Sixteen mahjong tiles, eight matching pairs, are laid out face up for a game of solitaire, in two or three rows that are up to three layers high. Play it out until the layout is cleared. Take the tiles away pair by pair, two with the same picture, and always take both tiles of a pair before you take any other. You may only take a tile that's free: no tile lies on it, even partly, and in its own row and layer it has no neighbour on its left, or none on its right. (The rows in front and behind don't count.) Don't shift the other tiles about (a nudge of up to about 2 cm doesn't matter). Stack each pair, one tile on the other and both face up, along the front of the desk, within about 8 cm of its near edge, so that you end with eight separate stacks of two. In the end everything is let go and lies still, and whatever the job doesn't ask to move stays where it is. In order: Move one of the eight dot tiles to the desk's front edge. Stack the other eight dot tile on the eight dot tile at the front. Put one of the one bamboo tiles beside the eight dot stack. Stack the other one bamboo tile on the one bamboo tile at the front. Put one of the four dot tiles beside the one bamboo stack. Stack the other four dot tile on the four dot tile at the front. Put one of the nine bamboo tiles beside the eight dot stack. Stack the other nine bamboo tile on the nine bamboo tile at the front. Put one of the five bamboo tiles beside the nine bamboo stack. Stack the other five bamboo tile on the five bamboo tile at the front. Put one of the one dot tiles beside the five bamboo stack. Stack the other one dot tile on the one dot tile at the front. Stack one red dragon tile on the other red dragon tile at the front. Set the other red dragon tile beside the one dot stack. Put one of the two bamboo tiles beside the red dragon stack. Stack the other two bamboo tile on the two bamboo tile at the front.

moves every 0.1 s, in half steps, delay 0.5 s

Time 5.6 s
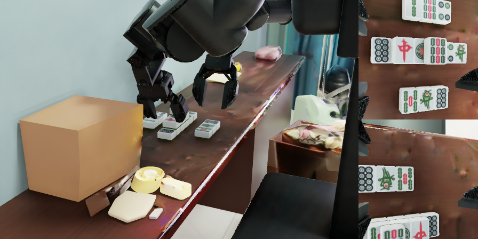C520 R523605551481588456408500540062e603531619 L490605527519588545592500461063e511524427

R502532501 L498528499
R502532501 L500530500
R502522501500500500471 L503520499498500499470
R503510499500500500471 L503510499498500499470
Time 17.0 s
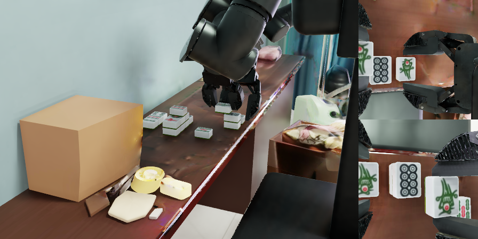C520 R545618565481588456408500540057e625520624 L534603552519588544592500460045e520541449

R493498570 L529534550
R482500566 L525548540
R465498547 L515544518
R453498535 L510532503
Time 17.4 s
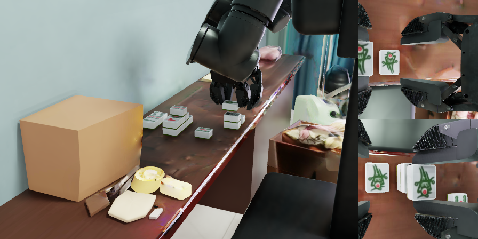C520 R546611571481587455408500540057e626513628 L541604559520587544592500460045e523543456

R442496515501498503500 L501518498497500501518
R438496507 L501510498497500501518
R435496496 L500486500499500502515
R435498492 L498464499500500500507
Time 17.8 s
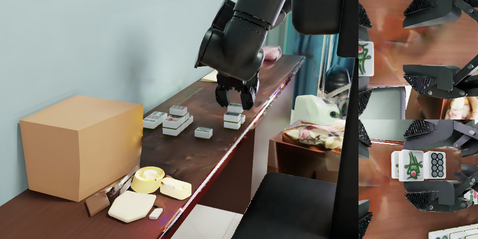C520 R545610583482588455408501540056e626508631 L546610569519587545592500460045e527546465

R434498486 L486458492
R432496485 L470468480
R433496483 L453480465
R433496483 L451484461
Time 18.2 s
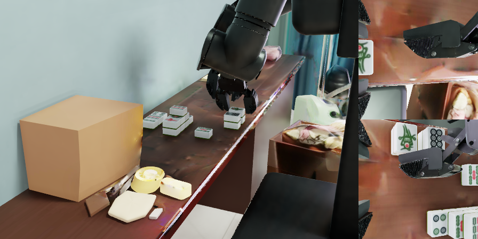C520 R534609586482588456408500539056e621515629 L546613569519588543592500460058e528546466

R434498482 L447488459
R432498481 L446488458
R435498480 L442488456
R434496482502498501500 L443488455
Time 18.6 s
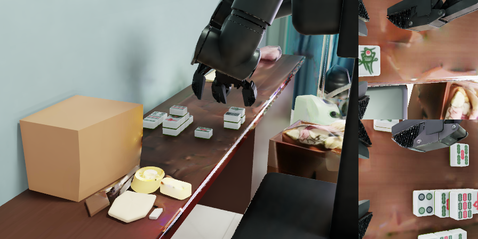C520 R522609583481588456408500539056e612523626 L543606566520588544591499459062e524544463

R434496482 L443490455
R435496480 L443490455
R441498481 L447488457
R449498484 L453490462
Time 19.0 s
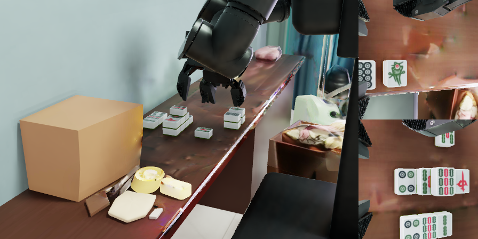C520 R509609579481588456408500539056e601529621 L533603557520588543591499459062e518541454

R462498489 L467492473
R470498492 L474494477
R474498494 L479492481
R475496492 L478494482
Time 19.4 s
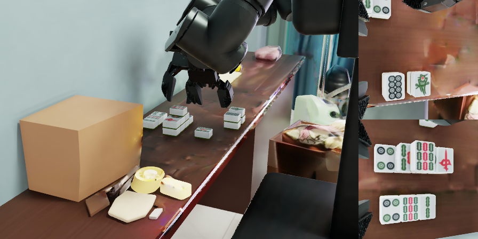C520 R496608574481588456408500538056e590532617 L522601548520588543591499459062e514536444

R478496494 L482494487
R484498495 L487496490
R484490495 L487488490
R479482492 L485482486
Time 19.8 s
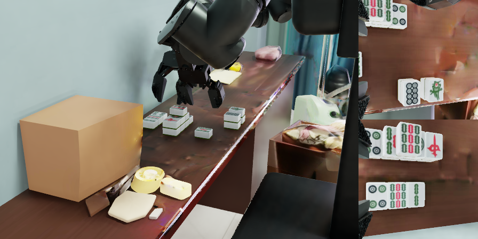C520 R489608572481588456408500538056e583533614 L516600542520588544591500459062e512532438

R482486494 L486488492
R491496499 L495496497
hold
hold
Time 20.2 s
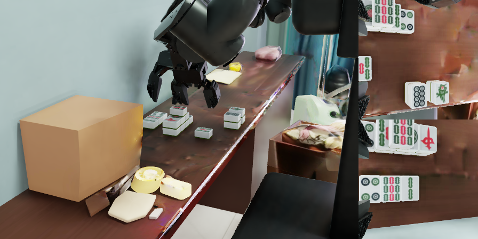C520 R486607571482588456408500538056e579533612 L513598540520588543591500460062e511530435

hold
hold
hold
hold
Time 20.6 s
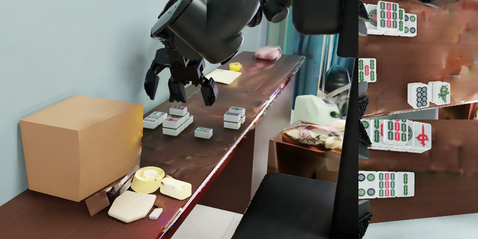C520 R484605570481588456408500539056e577532612 L511596538519588544591500460062e511528434

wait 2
R496516500
R493534500500498500500
R495548501
R492554505
R498550503
R501544503
R503528502499500497477
R504514500499500497477
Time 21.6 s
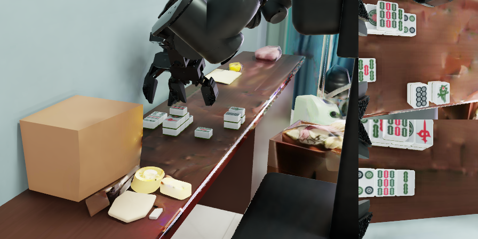C520 R482609570481588456407499537056e576533610 L511596538520588544591500460062e511528434

R501502503500500500482
R500498500500500500489
R500474500500500500489
R500450500500500500489
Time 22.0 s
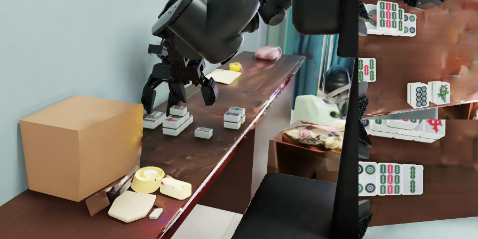C520 R481618570482588456407499537054e574534607 L511596538520588544591500460062e511528434

R502450501
R508460502
R515474502
R521482501
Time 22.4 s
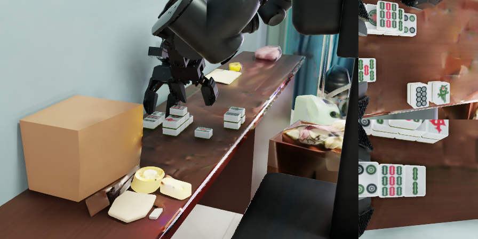C520 R482619570483588456407500537045e574534607 L511596538520588544591500460062e511528434

R513490501
R506498501
hold
hold
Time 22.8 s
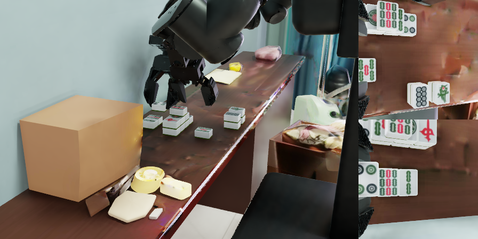C520 R483610570482588456407500537045e576533610 L511596538520588544591500460062e511528434

hold
hold
hold
hold
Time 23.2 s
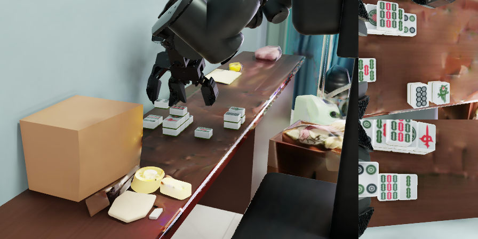C520 R485608570482588456407500537045e579533612 L511596538520588544591500460062e511528434

hold
R524494507
R547490514
R565492513500502500490
R568492508
R572494504
R571494505
R571496505
R571496505498502499490
R571496505
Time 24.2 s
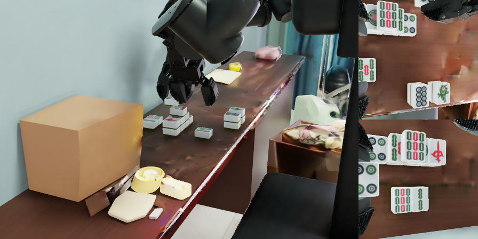C520 R495607573482588457408500538045e588532616 L511596538520588544591500460062e511528434

R571496505
R571496505
R572496504
R572496504
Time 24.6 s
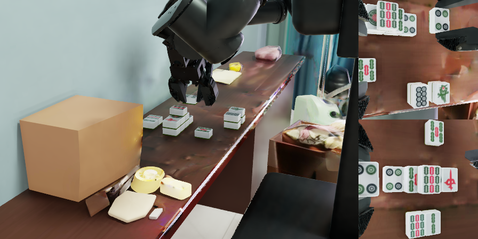C520 R509606575482588456408500538045e601530620 L511596538520588544591500460062e511528434

R571498505499502502490
R571504505
R575508503
R569522497
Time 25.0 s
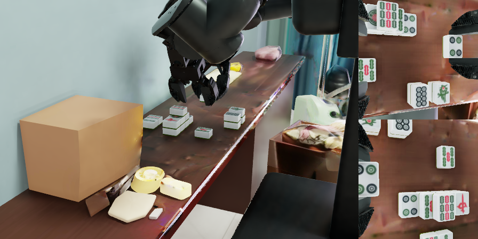C520 R523605577481588456408500539045e614524624 L511596538520588544591500460062e511528434

R566534495
R551550489
R536562487
R520550486
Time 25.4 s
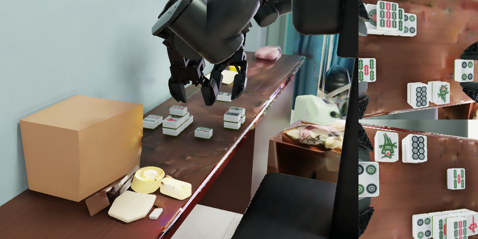C520 R538605579480588457409499540045e625515628 L511596538520588544591500460062e511528434

R510534494
R500518500500502500518
R498508499500502500518
R497482498500500500515
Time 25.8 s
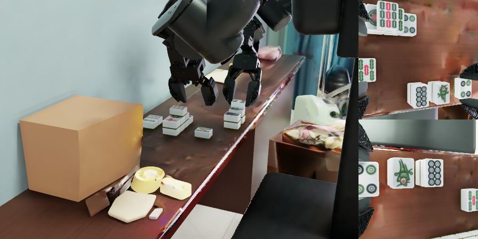C520 R548613578480588457408499540045e631511628 L511596538520588544591500460062e511528434

R498462499500500500507
R481456496
R466462494
R446468489
